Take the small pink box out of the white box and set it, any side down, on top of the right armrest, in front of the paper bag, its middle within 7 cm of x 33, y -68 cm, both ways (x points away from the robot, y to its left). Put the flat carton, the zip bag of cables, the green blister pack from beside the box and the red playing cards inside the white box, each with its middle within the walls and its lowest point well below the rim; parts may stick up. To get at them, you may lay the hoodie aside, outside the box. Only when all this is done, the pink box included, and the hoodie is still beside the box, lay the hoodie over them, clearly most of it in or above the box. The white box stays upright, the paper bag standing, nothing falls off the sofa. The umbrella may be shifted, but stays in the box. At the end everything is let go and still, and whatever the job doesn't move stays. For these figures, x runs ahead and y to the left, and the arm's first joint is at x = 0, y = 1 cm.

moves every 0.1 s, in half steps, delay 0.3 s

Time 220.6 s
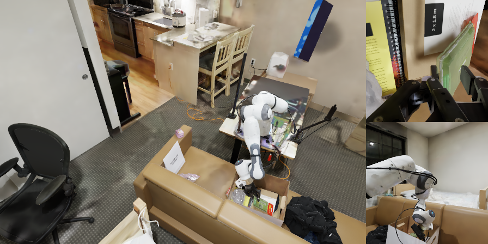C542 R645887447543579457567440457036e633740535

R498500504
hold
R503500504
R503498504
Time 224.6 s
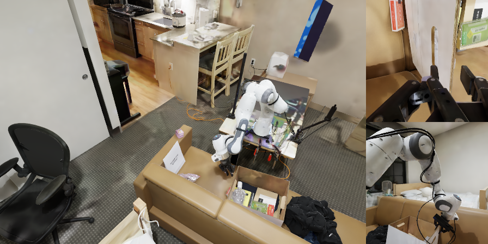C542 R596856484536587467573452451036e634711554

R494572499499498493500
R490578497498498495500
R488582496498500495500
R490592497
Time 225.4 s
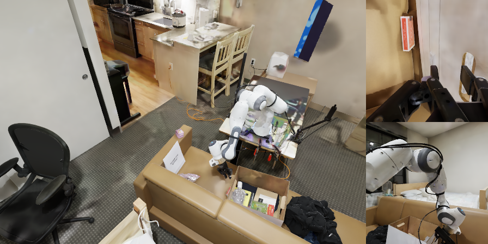C542 R597877491542585469570448450036e625725552

R489580487
R491586484
R491590479
R494596477496502500500
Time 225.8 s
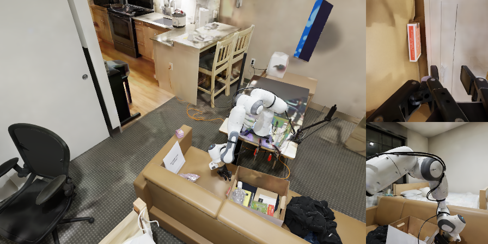C542 R599888494544585471568447450036e622734551

R493584476
R494578474
R490568472
R491560470
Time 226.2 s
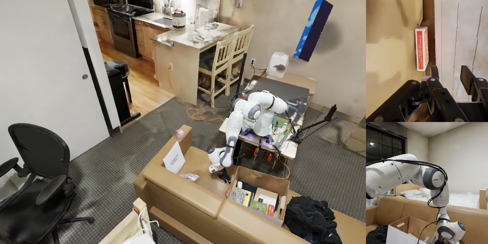C542 R601900494545584471568446450036e620744549

R490554472
R491548475
R490542476
R492536477
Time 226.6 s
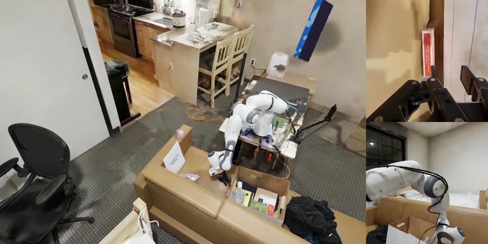C542 R602909493546584470567445450036e619752549

R491534479
R492532480
R492532480
R492528480
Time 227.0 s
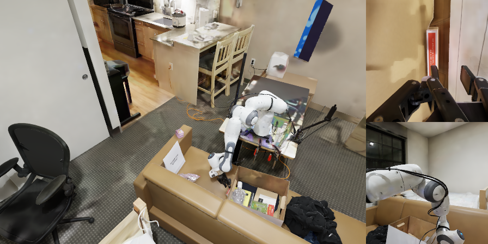C542 R602913492546583469567445450036e619757549

R492524482
R492518482
R491516484
R492514485
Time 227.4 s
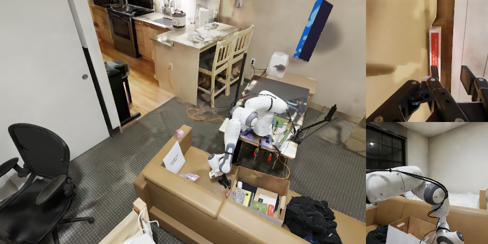C542 R602915492546583469567445450036e619759548

R492512485
R493512487
R495510493
R496506498
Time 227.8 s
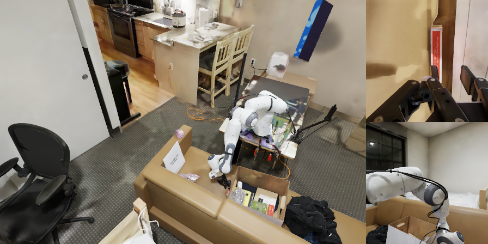C542 R602916491545584469567445450036e619760548

R496502503
R497500505
R498498504
R501496503
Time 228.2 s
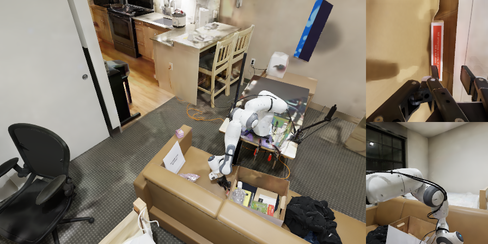C542 R601918489545584469568445450036e620762547

R502496501
R502496501
R502496501
R502496501
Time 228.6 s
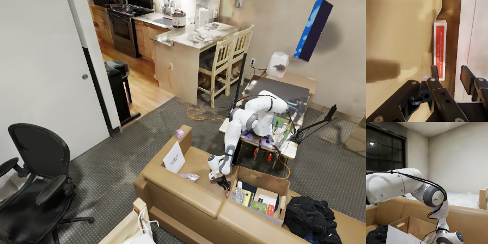C542 R601918490544584469568446450036e620762547

R502496501
R502496501
R502496501
R502496501
R502496501
R502496501
R502496501
R502496501
R502496501
R504504497
R505512496501496498500
R506524492
R507536488500494500500
R504536488
R506542489
R505542491
R504542493
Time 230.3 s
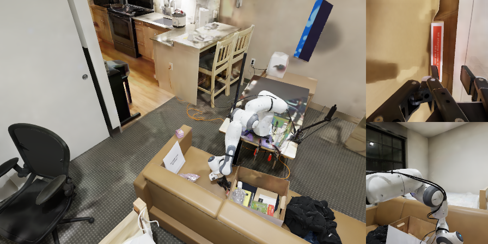C542 R602919489545584469568445451036e621763546

R501534494
R499534493
R499532493
R500534491
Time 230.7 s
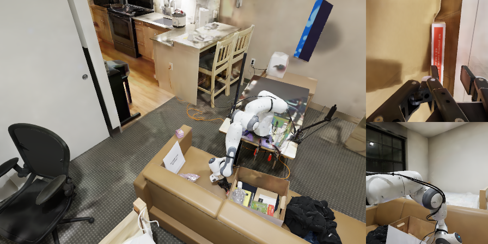C542 R604922488546584470569445452036e621766545

R503536490
R502532492
R505532491
R505530491
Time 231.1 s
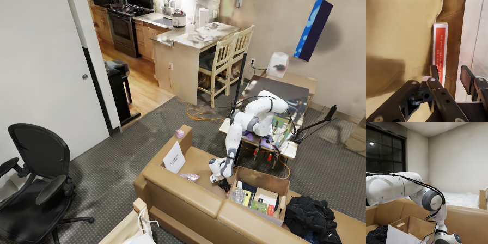C542 R604923487546584470569445452036e622768545

R506530492
R506530492
R506530492
R506530492
R506530492
R506530492500500500492
R506530492500500500492
R507530490500500500494
R511528488
R513526489
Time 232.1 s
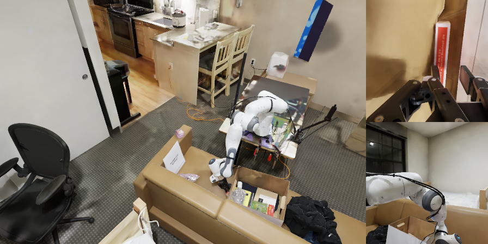C542 R603924488546584470569446452031e622768545

R513526489
R513526489
R513526489
R513526489
R513526489
R513526489500500500482
R513526489500500500482
R514526487500500500484
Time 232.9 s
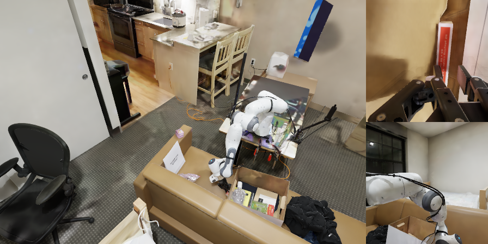C542 R603924488545584470569446452028e622768545

R517524484498500499495
R520524484
R520524484
R520524484
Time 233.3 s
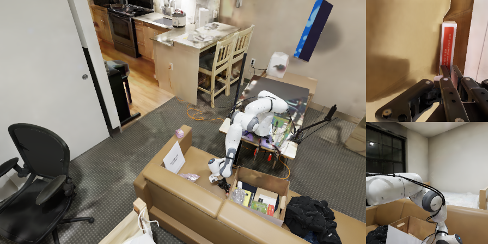C542 R602924489545584470569446452010e622769545

R520524484
R520524484
R520524484
R520524484
R514512487499500497491
R506500492499500497491
R496474500499500497491
R484450509498500499495
R475410516
R471372525
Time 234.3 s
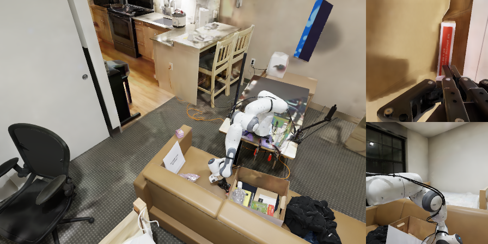C542 R602924488545584470569446452003e622768545

R474340532
R483320536
R496362537
R509408534
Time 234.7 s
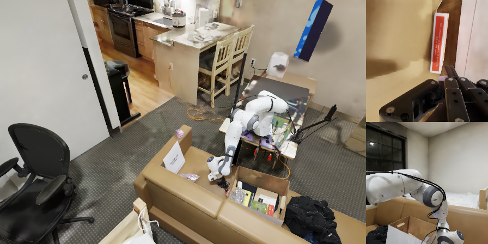C542 R598915487544584469570446453000e621761546

R516456534506500497500
R518484530506500497500
R514494525506502497500
R507494522
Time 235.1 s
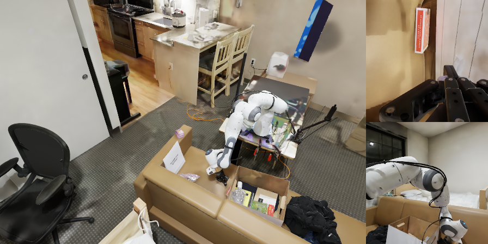C542 R594896488545584468570445454000e621745548

R500490516
R497488510
R495490504
R497494501
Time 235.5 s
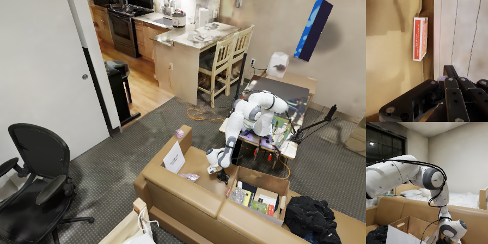C542 R597896491546584470569445453000e621743548

hold
R502502496
R502504496
R500504496
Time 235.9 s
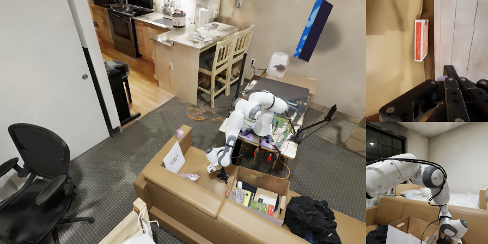C542 R596895492546584471569446452000e621742549

R500504496
R500504496
R500504496
R499504497
R496504498
R496504498
